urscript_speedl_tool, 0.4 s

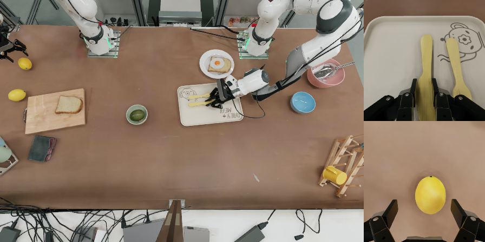R -984 952 734, 8 99 -9, -87 2 -50, 88. L 168 1011 465, -71 69 -8, -11 0 99, 25. Camera 1035, 1 95 33, 100 -1 0

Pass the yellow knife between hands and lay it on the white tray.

speedl(in_tool([-0.001, 0.000, 0.000, 0.00, 0.00, 0.00]), a=5) # right
rq_move(0) # right
speedl(in_tool([0.000, 0.001, -0.002, 0.00, 0.00, 0.01]), a=5) # left
rq_move(254) # left
